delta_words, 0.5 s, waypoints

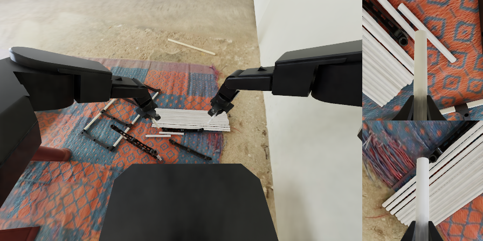R 196 539 352, -8 100 -5, -70 -2 72, 11. L -176 579 349, 5 100 -7, -71 -1 -71, 12. Base. Camera 771, 0 87 49, 100 0 0

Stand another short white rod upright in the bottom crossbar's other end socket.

R right 1 down 22 near 1 tipaway 0 close 11 L right 0 cw 1 close 12 B500500500
